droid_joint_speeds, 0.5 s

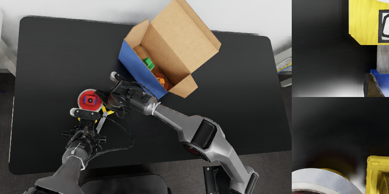R joints 51 147 -121 2 61 83, 336 111 13, 7 15 -99, -54 -82 -17, 0. L joints -26 98 -27 19 12 -33, 233 204 19, 22 -4 -97, -24 -97 -2, 27. Camera 163 197 850, 22 -27 -94, -12 -96 25

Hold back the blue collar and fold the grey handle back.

[0.01, 0.25, -0.52, 0.00, 0.28, 0.01, 1.00, -0.03, 0.00, 0.01, -0.03, -0.01, 0.05, 1.00]
